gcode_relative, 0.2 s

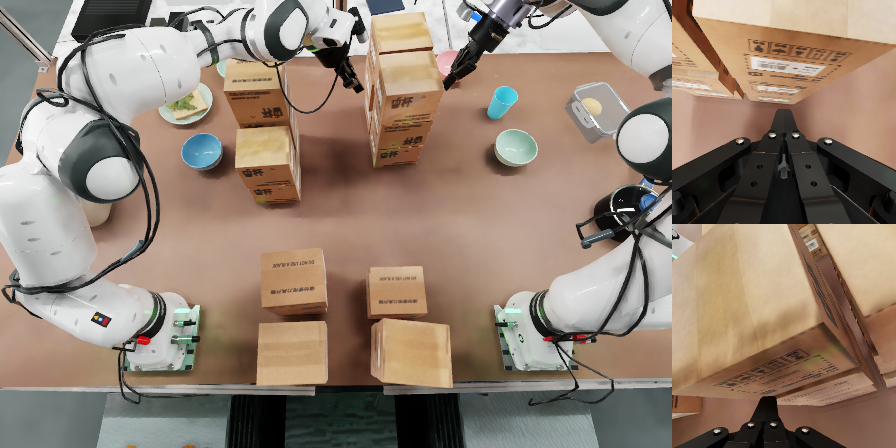R 571 -268 318, -35 52 -78, 88 -12 -47, 0. L 557 -33 325, -2 -50 -87, -98 -17 12, 1. Camera -96 15 1025, 36 1 -93, 0 -100 -1

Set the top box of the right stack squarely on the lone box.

T1 G91 G1 X0.8 Y0.1 Z-0.1
T2 G91 G1 X0.0 Y0.0 Z0.0 A0.0 B0.0 C0.0 S0.0
